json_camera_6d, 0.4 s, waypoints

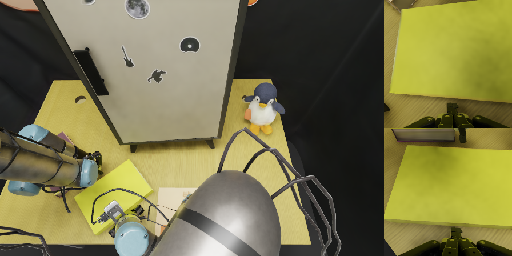R -238 320 812, -31 18 93, 73 -58 36, 0. L -367 173 899, 32 49 81, -70 70 -14, 0. Camera 902, -1 -53 -85
{"right": {"position": [-0.238, 0.320, 0.812], "rotation": [-0.610, -0.791, -0.052, 0.728, -0.585, 0.358], "gripper": 0.000}, "left": {"position": [-0.367, 0.173, 0.899], "rotation": [0.634, 0.522, -0.571, -0.702, 0.698, -0.141], "gripper": 0.000}}

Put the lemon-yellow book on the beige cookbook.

{"right": {"position": [-0.238, 0.327, 0.824], "rotation": [-0.608, -0.792, -0.051, 0.729, -0.582, 0.360], "gripper": 0.000}, "left": {"position": [-0.367, 0.182, 0.911], "rotation": [0.633, 0.521, -0.573, -0.705, 0.693, -0.149], "gripper": 0.000}}
